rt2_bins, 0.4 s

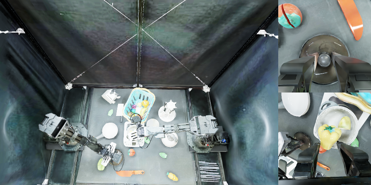R -10 17 124, 7 32 -94, 36 -89 -28, 40. L -139 147 29, -19 -44 -88, -92 39 1, 24. Camera -211 11 1255, 43 -2 -90, 1 -100 2

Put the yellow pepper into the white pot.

0 130 130 125 127 132 118 123 128 128 128 128 128 128 199
